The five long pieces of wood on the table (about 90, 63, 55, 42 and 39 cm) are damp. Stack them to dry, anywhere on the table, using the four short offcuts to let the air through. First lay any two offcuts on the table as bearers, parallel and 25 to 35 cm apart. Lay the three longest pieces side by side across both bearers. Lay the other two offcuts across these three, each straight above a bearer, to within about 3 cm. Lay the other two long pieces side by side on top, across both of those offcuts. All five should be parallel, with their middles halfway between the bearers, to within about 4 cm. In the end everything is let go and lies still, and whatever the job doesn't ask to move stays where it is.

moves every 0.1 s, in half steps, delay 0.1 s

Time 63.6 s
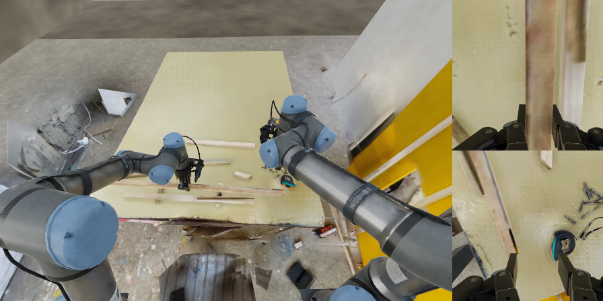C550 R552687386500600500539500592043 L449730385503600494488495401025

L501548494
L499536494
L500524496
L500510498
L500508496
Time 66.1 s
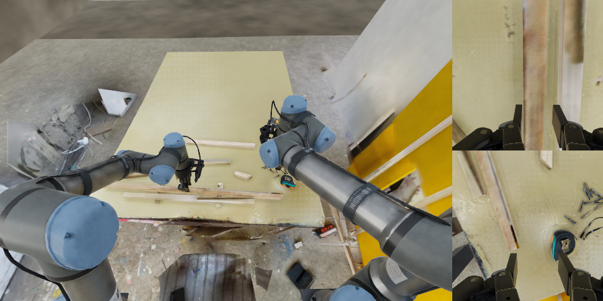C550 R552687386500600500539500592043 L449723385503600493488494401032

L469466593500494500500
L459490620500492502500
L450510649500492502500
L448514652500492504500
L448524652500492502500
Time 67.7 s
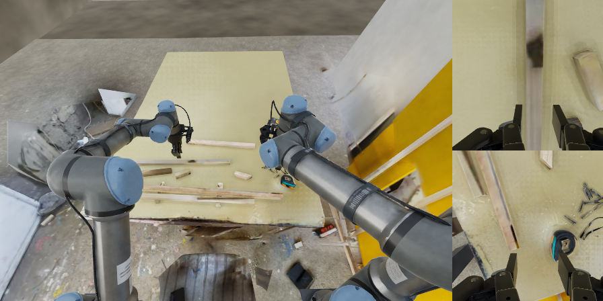C550 R552687386500600500539500592043 L431729436501600494497494400032

L498510496500498500520
L499538494500498500519
L500560496500498500507
L500576498
L500574498
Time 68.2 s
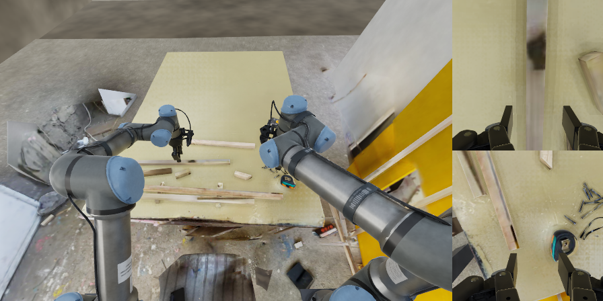C550 R552687386500600500539500592043 L431737436501600494499494400052

L500554498
L500534498
L500512498
L500506498
hold
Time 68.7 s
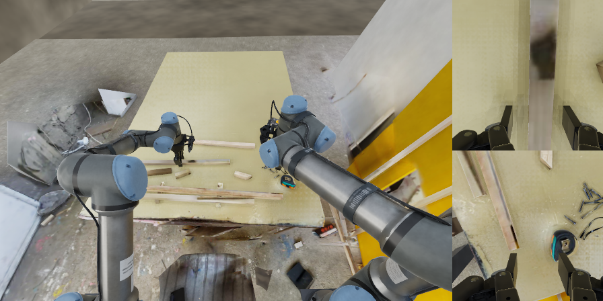C550 R552687386500600500539500592043 L431745436501600494499494400052

hold
hold
L502500498500500500460
L502500498500500500460
L502500498500500500460
L502498498500500500464
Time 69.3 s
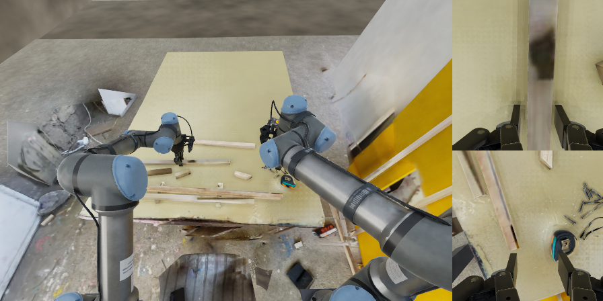C550 R552687386500600500539500592043 L431745435501600494499494400023

L502498498500500500477
L502498498500500500477
L502498498500502500477
L502490500
L502482500
L502446502
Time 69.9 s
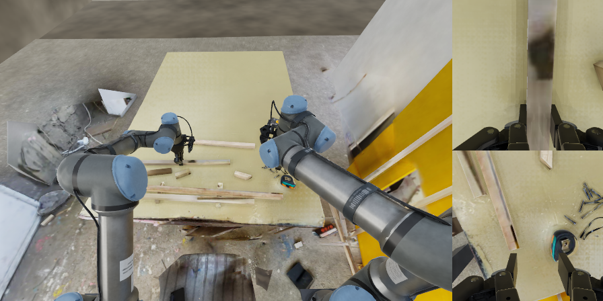C550 R552687386500600500539500592043 L431744435501600493498493400023

L502416502
L507398491
L512404477
L527430443502502500490
L538458414500504498490
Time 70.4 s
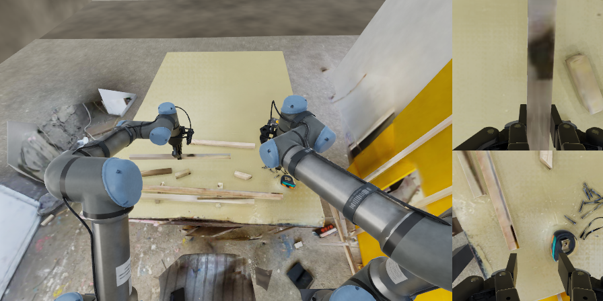C550 R552687386500600500539500592043 L433726431501600494498494400023

L553482384500506498490
L558486374500506496490
L558498374502506498490
L553504384502506496490
L538514418
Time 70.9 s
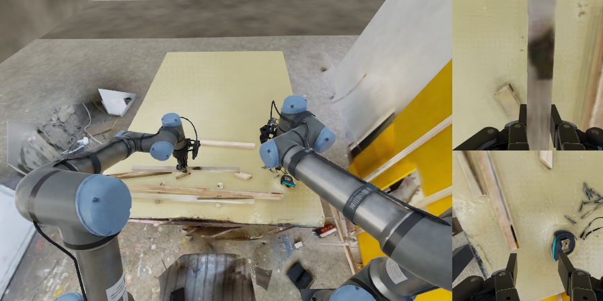C550 R552687386500600500539500592043 L446725403502600494493494400023

L527516443
L512514475
L507508487
hold
hold
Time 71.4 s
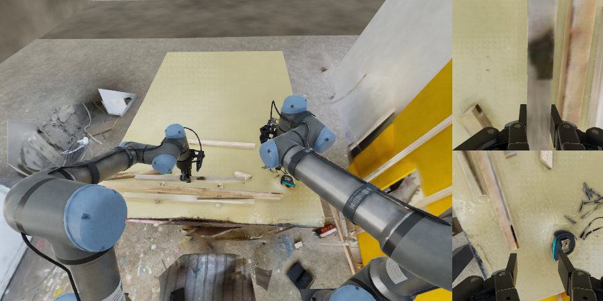C550 R552687386500600500539500592043 L449727396503600494492494400023

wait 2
L500502498
L501506494
L502518496
L502530498
L500540500
L500542498
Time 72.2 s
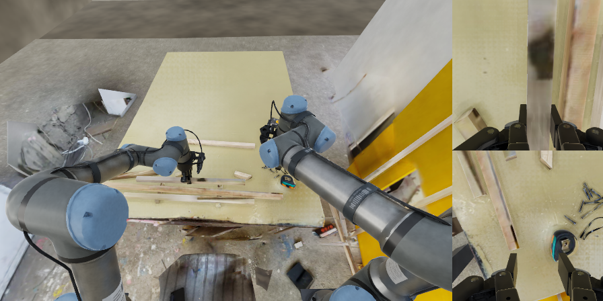C550 R552687386500600500539500592043 L449732395503600494492494400023

L500530498
L500518496
L499508492
L499506488
L499504488
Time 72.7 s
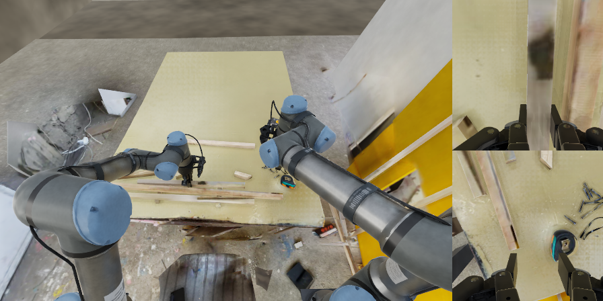C550 R552687386500600500539500592043 L449736394503600494492494400023

L499500490
L499500494
L500498496
hold
hold
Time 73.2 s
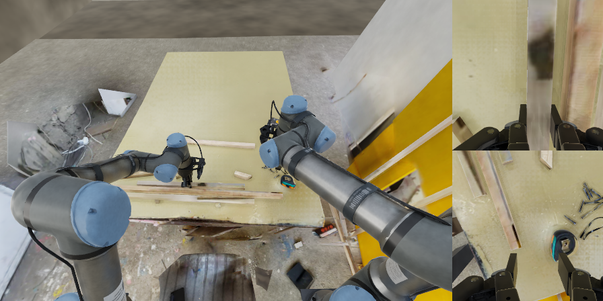C550 R552687386500600500539500592043 L449736393503600494492494400023

hold
L500500500500502500514
L500502500500502500507
L500490500500502500507
L500478500
L498440502
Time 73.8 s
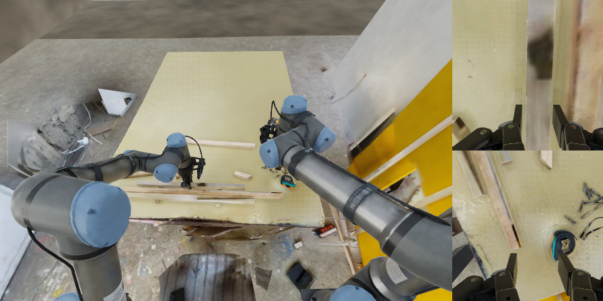C550 R552687386500600500539500592043 L449735392503600494492494401030

L499412506500498500500
L485418532500482502500
L471446553500468504500
L450484589501446506500
L442504606499436506500
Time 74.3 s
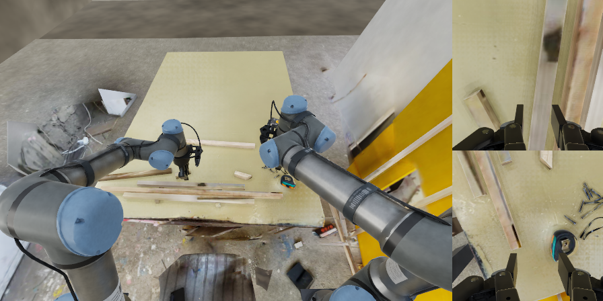C550 R552687386500600500539500592043 L445721400502600494509494401030

L443526602499438506500
L455534579498452504500
L476534542500474502500
L488524521500488500500
L498510504
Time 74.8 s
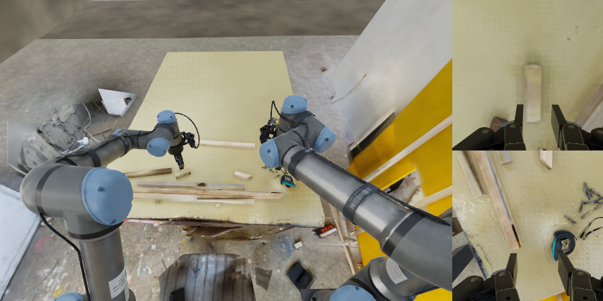C550 R552687386500600500539500592043 L436726416501600495541494409030

L498508500
L498504500
L498504502
hold
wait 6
L500506496500500500522
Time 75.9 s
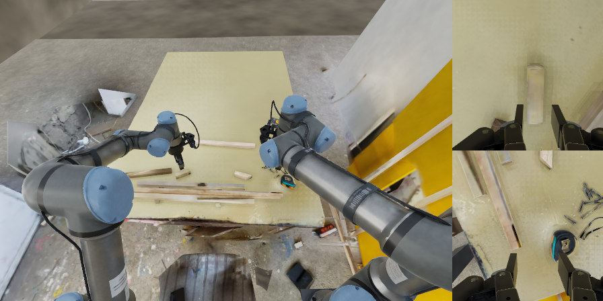C550 R552687386500600500539500592043 L436727416502600494541494409030

L499512492500500502522
L499538492500500502522
L500560496500500500510
L500578498
L500578498
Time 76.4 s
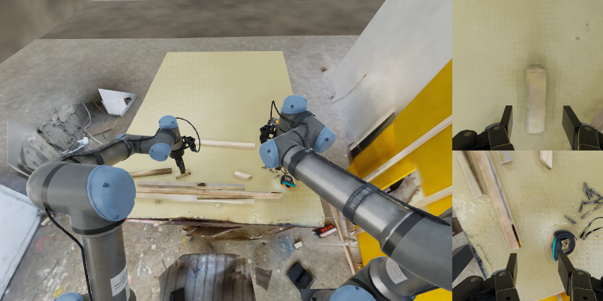C550 R552687386500600500539500592043 L436736415502600494541494409052

L500556496
L500534496
L500512498
L500506498
hold
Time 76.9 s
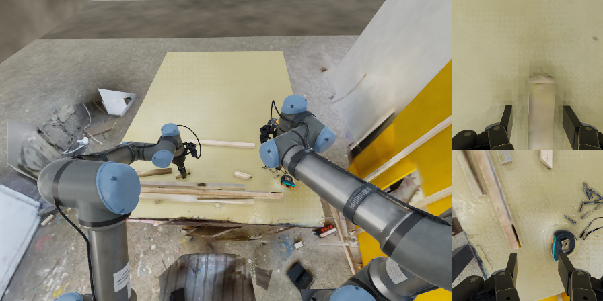C550 R552687386500600500539500592043 L436744415502600494541494409052

hold
hold
L502500498500500500460
L502498496500500500460
L502498496500500500460
L502498498500500500463
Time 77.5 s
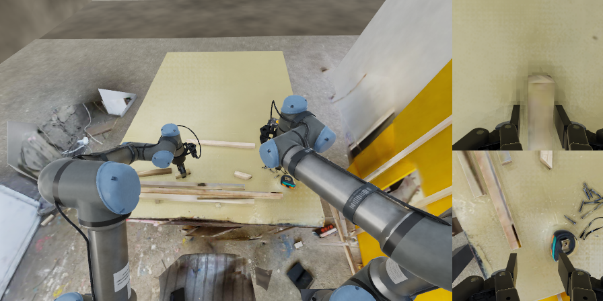C550 R552687386500600500539500592043 L436744415501600494541494409023

L502498500500500500477
L502498500500500500477
L502498500500500500477
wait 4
L500488502
L500478502
L500442500
